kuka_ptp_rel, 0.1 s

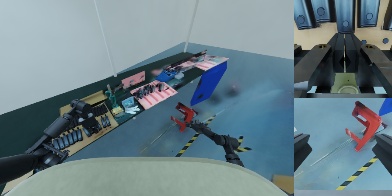R joints -99 77 100 -99 24 44 -14, 608 -411 50, 76 1 -65, 2 -100 1, 78. L joints -115 -77 117 -81 -22 98 -62, 526 440 50, 0 0 -100, 63 -78 0, 1. Torso joints 185. Base. Camera 116 -1 820, 73 0 -68, 0 -100 0

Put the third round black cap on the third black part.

L: PTP_REL {A1 -0.30, A2 0.00, A3 -0.01, A4 0.30, A5 -0.07, A6 0.00, A7 0.06}
L: GRIP(0.0)
